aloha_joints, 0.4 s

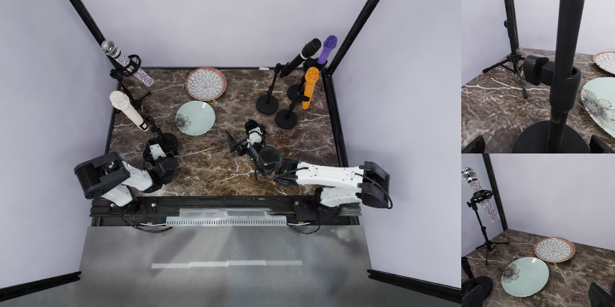R joints 75 77 47 27 42 6, 231 -52 300, 86 50 -5, 50 -86 -9, 93. L joints -56 93 10 53 -73 -28, 263 297 91, 94 31 -15, 31 -95 0, 93. Camera -144 -14 1034, 35 -1 -94, -1 -100 1
[-0.982, 1.617, 0.183, 0.927, -1.275, -0.491, 1.00, 1.315, 1.346, 0.825, 0.469, 0.726, 0.111, 1.00]

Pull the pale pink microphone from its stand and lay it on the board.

[-0.851, 1.755, 0.214, 1.207, -1.118, -0.286, 1.00, 1.504, 1.588, 1.145, 0.463, 0.715, -0.050, 1.00]
